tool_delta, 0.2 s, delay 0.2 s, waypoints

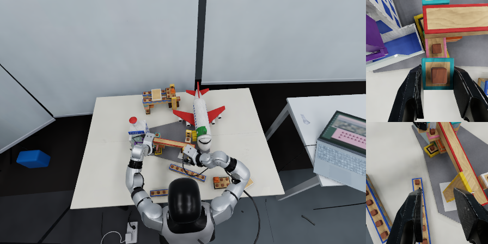R -10 957 373, -65 66 37, 48 -3 88, 36. L -205 1033 454, 13 88 46, 97 -1 -25, 31. Camera 1153, -2 85 52, 100 2 0

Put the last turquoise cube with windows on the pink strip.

R500500500500500500501 L523503503503503496487
